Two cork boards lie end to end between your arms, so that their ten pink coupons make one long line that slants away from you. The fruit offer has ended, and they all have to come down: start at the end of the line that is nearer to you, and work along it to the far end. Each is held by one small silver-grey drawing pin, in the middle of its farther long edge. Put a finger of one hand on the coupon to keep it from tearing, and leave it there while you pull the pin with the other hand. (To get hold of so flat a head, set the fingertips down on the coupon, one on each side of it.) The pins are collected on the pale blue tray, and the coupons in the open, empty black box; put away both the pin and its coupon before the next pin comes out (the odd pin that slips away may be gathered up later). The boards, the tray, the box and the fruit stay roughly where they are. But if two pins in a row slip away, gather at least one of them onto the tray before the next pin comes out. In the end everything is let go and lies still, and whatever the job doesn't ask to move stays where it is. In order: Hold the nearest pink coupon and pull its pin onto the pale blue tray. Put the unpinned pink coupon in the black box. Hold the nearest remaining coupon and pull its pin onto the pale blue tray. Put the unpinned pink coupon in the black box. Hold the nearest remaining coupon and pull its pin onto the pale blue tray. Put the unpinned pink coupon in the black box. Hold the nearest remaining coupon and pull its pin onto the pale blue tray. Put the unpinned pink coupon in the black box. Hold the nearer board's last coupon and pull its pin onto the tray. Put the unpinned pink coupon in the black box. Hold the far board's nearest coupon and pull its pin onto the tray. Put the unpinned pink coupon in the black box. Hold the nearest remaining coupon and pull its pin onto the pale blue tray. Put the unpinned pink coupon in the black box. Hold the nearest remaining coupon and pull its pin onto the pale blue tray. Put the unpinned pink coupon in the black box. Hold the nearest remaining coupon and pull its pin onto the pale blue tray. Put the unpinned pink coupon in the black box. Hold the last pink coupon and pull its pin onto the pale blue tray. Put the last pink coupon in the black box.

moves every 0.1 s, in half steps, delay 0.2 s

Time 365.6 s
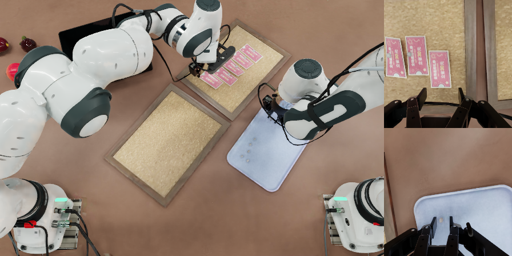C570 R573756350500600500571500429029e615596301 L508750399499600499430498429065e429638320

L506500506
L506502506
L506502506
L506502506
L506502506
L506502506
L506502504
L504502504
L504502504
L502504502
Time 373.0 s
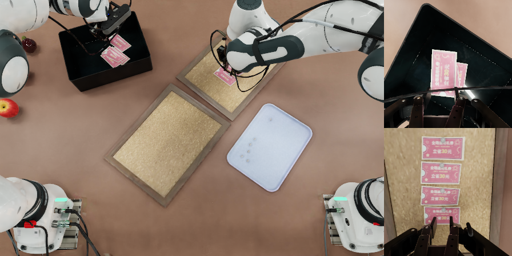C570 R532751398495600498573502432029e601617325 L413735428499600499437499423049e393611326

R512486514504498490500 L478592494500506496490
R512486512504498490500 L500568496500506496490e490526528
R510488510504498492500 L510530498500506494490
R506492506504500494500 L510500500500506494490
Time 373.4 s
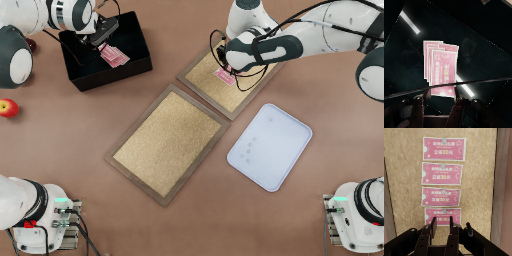C570 R533750399497600498574501433029e600618325 L404753428498600499436498423049e392616331

R506496502 L504482504502506496490
R504496498 L502478504502506496490
R504498498 L504480502502506498514
R504498498 L504482502502506498510
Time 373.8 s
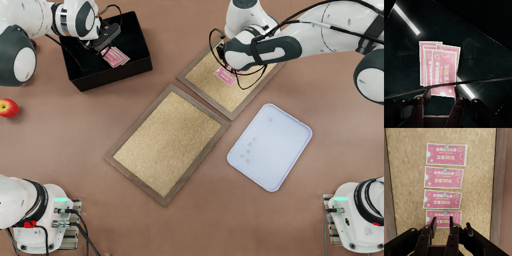C570 R533749400500600500575500433029e600618325 L405756427499600499436498423049e391618333

R504496498 L502482502500506498510
R502496498 L502482502500506498500
R502496496 L502482500500506498500
R502496496 L502482500500506498500
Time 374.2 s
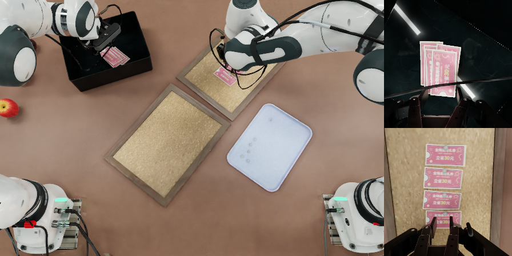C570 R534749400500600500574500433029e600618325 L405756428499600499436499423059e391618333

R502496496 L502482500500506498500
R502496496 L502482500500506498500
R502498496 L500484500
R502498496 L498486498
R502500496 L496488494
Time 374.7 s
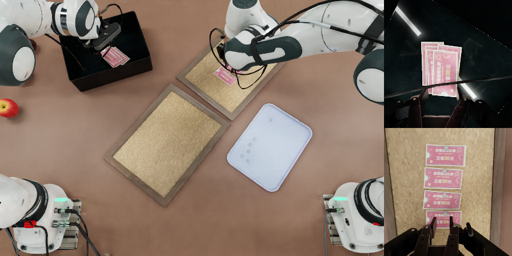C570 R534749400500600500574500433029e600618325 L405755428500600499435500424059e391618333

R502500496 L498494492
L498498492
L500502492
L498502494
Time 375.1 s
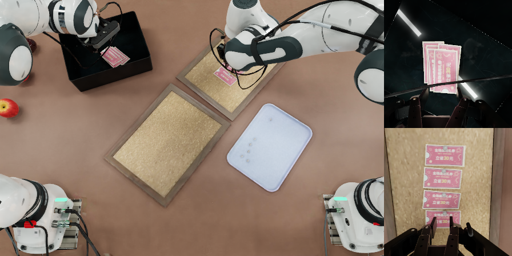C570 R534749400500600500574500433029e600617324 L405753429500600499434500425059e390617333

L498502494
L498502496
L498502496
hold
hold
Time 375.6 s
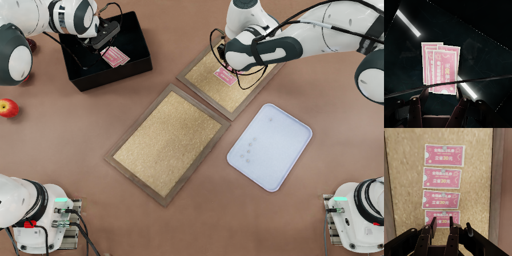C570 R534749400500600500574500433029e600617324 L405753428500600499434499425059e390617332

hold
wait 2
L504478500
L506458500
L524410494
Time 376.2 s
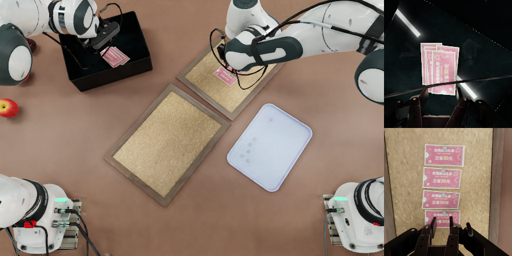C570 R534749400500600500574500433029e600617324 L405753428500600499434499425059e390617332

L542368486
L586364472500496500460
L624378462498496498460
L658426452496490492460
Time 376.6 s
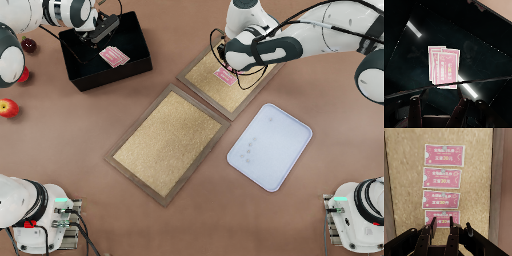C570 R534749400500600500574500433029e600617324 L410738428501600500433500425057e390611327

L674472448494484488460
L682502452490476478477
L686514456486468470485
L688514464484462462500
